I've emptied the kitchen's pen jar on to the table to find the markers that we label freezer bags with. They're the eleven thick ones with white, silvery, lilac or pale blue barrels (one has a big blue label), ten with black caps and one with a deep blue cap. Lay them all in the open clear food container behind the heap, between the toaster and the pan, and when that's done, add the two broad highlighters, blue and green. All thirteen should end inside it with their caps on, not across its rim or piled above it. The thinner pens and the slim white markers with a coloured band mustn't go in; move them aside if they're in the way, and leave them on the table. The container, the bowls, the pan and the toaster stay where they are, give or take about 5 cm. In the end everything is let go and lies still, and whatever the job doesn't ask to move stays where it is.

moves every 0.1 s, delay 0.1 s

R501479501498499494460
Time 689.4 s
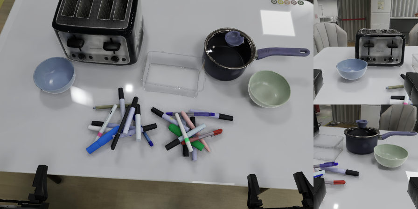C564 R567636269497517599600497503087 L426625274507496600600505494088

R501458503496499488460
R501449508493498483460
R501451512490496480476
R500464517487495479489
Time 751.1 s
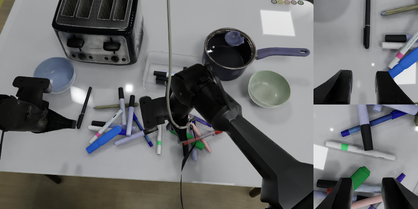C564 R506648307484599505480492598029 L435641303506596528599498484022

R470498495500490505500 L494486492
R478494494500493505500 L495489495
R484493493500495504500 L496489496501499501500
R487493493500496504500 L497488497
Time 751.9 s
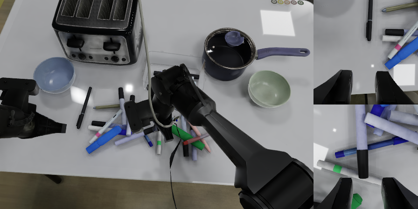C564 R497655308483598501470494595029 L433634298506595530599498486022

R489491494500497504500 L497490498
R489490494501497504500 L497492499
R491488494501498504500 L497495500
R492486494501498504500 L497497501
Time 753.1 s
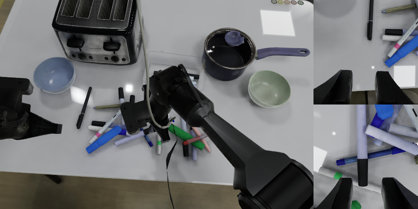C564 R494653307479598500467493594029 L432631297505595532599499486022

hold
hold
hold
hold
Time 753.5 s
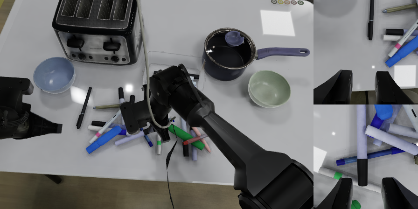C564 R494653307479598500467493594029 L432631297505595531599499486022

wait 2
R499513499498500498500
R498525499496500495500
R496535498495500495500
R496541499495501494500
R496537501497501496500
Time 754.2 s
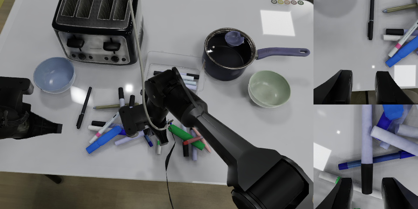C564 R493659305482598496466498594029 L432631297505595531599499486022

R496533502
R497524503
R498518503
R499512502
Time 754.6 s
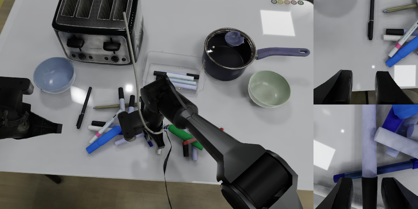C564 R492668305484599493467501594029 L432631297505595531599499486022

R500510502
R501508502501501499471
R501507502500500499471
R501507502500500499486
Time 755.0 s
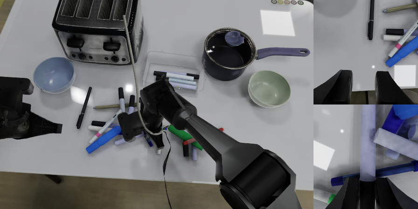C564 R492669305484599494467500594014 L432631297505595531599499486022

R501506502500500499488
R501506502500500499488
R501505502500500499488
R502493502
R504481502501500500490
R505465501504500502490
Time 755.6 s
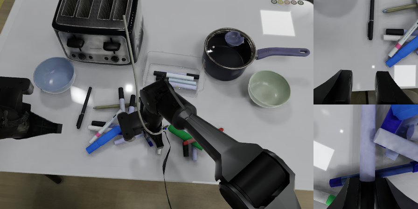C564 R492669306484599494467500594013 L432631297505595531599499486022

R504449500507500505490
R503437500509500508490
R503436499509500508490
R504456498506500505490
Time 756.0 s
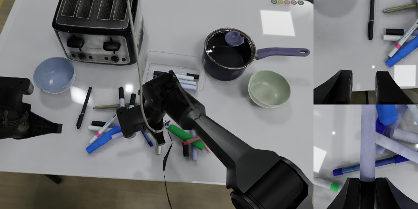C564 R491656306479598501467491594013 L432631297505595531599499486022

R504474499503501503490
R503486500
R502489501
R502489501
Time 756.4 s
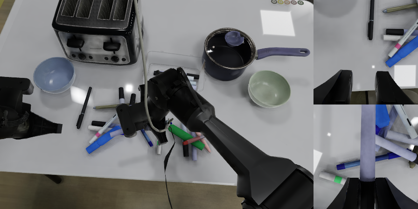C564 R492650306477597504466489594013 L432631297505595531599499486022

R502489501
R502491501
R502494501
R501497501
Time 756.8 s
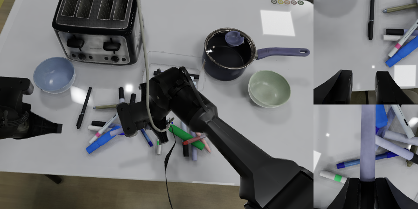C564 R492648306476597505467487593013 L432631297505595531599499486022

hold
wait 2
R507499513500503501490
R515498526501505501490
R521499535501507501490
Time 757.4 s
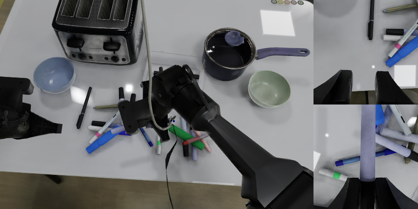C564 R494647308476597506469486594013 L432631297505595531599499486022

R516504526500505500490
R516506526500505500490
R517504529500506501490
R520503535501508502490
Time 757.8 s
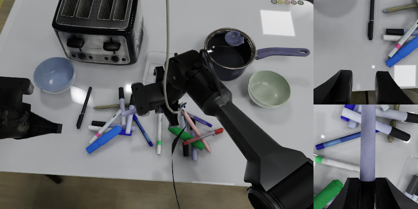C564 R501646318476596510477484596013 L432631297505595531599499486022

R515503526501507501490
R515503526501507502490
R516502529502508503490
R520502536503510503490
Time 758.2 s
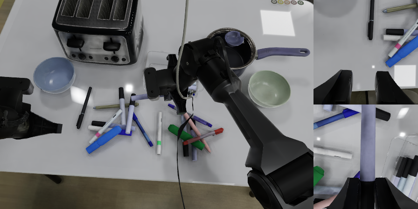C564 R508646328475596514486482597013 L432631297505595531599499486022

R514502527502508503490
R513501527503508503490
R514500530503508504490
R518498537504510505490
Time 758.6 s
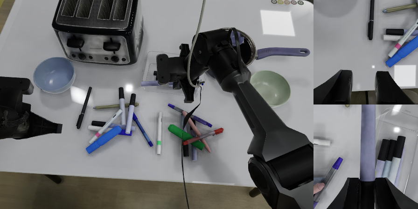C564 R514646337475595519496479598013 L432631297505595531599499486022

R514499528503508504490
R513506527502507503490
R511511530502507504490
R512514533503508504490
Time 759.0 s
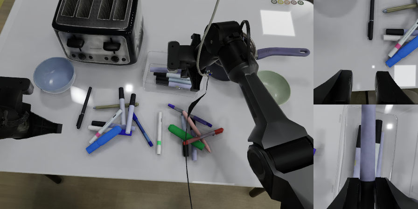C564 R521647347474594524506476597013 L432631297505595531599499486022

R509510524502506503490
R502512516502504502490
R495513510501502502490
R493514509
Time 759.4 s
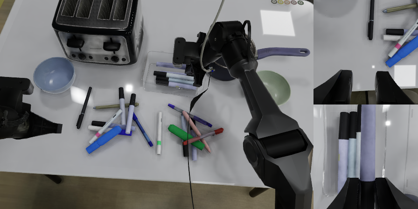C564 R525653353475594525512478597013 L432631297505595531599499486022

R492513509502501502490
R492509509503501502490
R492505509503501502490
R492504508503501502490
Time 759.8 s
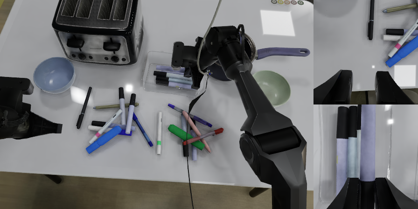C564 R525659354475594523513480597013 L432631297505595531599499486022

R492504507503500502490
R492503507503500502490
R492503507503500502490
R492500506504500502490
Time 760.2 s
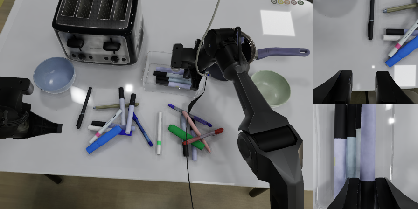C564 R525662354476594522513481597013 L432631297505595531599499486022

R492497506504500502515
R492495505504500502515
R492495504503500502511
R493495504503500502500
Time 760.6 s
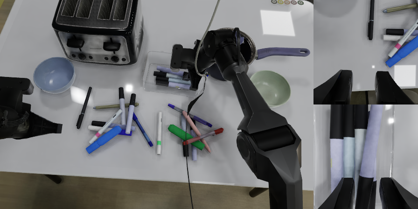C564 R524663355476594523514480597026 L432631297505595531599499486022

R493495504503500502500
R494495504503500502500
R495496502
R497497501
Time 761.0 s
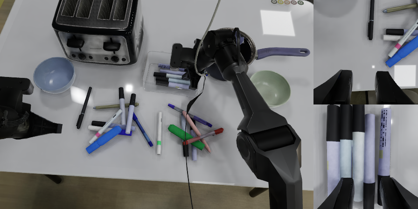C564 R524663356475594525514478597026 L432631297505595531599499486022

R498498500
hold
hold
hold
hold
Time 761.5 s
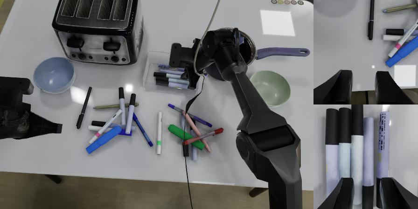C564 R523663356474593525514478596026 L432631297505595531599499486022

hold
hold
hold
hold
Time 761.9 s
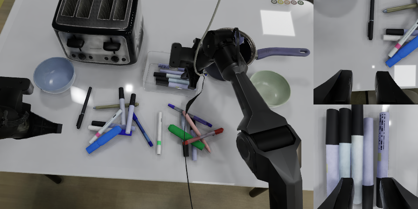C564 R523662356474593525515478596026 L432631297505595531599499486022

hold
R504486496 L511504500
R507472492501500500500 L522508501498500500500
R509461488501501500500 L529512502497500500500
R508470489 L523510502
R513477482498502498500 L523509502498499501500
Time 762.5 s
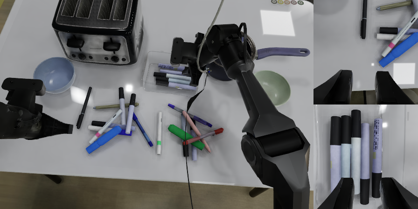C564 R523653355473592528515475596026 L438634297505596528599499487022

R518481476496504497500 L526508502498499501500
R522479471496505496500 L531510502497499501500
R519484480497505497500 L523507502
R522488478497505496500 L522507502498499501500
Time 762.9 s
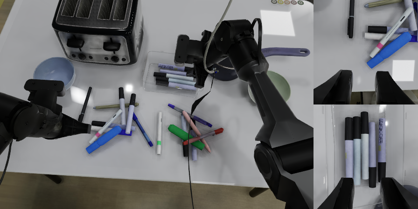C564 R526643347474592528517476595026 L446637297503597525599500488023

R526491473495506495500 L525507501498499501500
R529490468494507494500 L530509501497499501500
R524493478496506495500 L522507500497500501500
R525495476496506495500 L522506499497500502500
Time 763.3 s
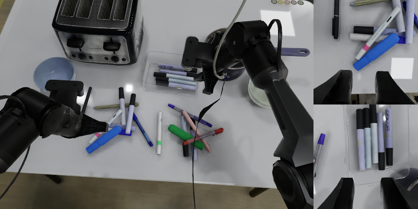C564 R531636338478593528522477595026 L454640298502598522599500489023

R527497472495507495500 L524507498497500502500
R530496468495508494500 L528508497496499502500
R525499477496506495500 L519506496496499502500
R526503476496506494500 L518506496496499502500
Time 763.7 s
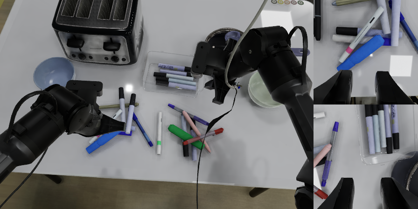C564 R536630328481594528527478594026 L463644299501598519599501489023

R528508471495507494500 L520506496496499502500
R531509467495508493500 L524508496496500503500
R525509478496506494500 L517505496497500503500
R525511479496506495500 L515505496497500502500
